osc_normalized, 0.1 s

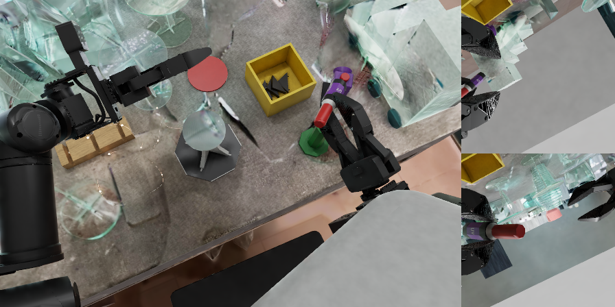R 363 -220 248, 99 7 15, -10 -43 90, 27. L 517 -39 293, 4 -100 8, -53 5 85, 48. Camera 171 56 836, 28 -12 -95, -38 -92 0

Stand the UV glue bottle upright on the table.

[-0.054, -0.065, -0.036, 0.182, 0.033, -0.076, 1.00, -0.001, 0.001, 0.007, -0.008, 0.003, 0.001, -0.03]
